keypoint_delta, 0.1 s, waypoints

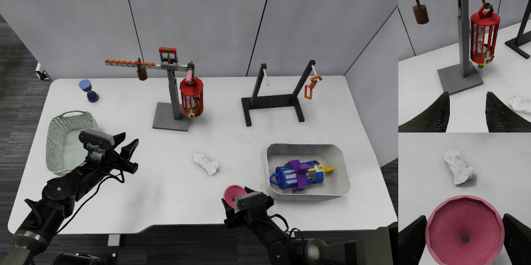R 104 764 185, -39 58 71, 89 4 46, 70. L -184 613 295, 41 46 79, 89 0 -46, 33. Camera 857, 0 89 46, 100 0 0

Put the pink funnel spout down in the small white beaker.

R501500501481499490517500510 L500499500504501498496500502
